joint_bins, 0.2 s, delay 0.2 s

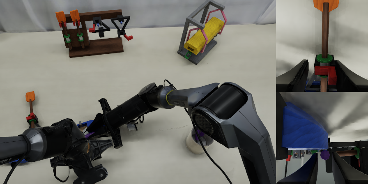R joints 41 134 -78 85 56 46, 244 131 51, -29 82 -49, -94 -33 0, 21. L joints -45 93 -34 6 33 109, 169 141 44, 10 0 -100, -31 95 -3, 41. Camera -12 7 713, 52 -2 -85, -2 -100 2

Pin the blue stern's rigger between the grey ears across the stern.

121 115 140 122 132 129 51 128 116 119 126 148 130 108
